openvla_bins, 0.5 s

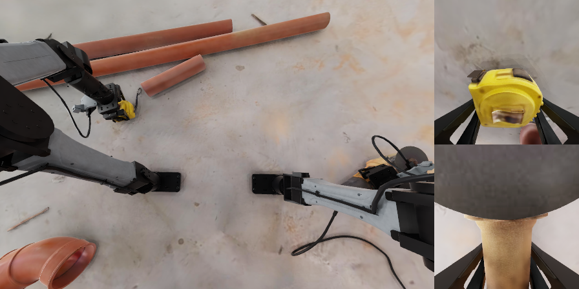R 534 117 499, 27 -6 96, 53 85 -9, 53. L -368 -136 556, 5 25 97, -31 -92 25, 74. Camera 549, -1 -16 -99

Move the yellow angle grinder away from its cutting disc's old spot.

121 130 135 126 119 130 33 127 126 126 131 127 128 88
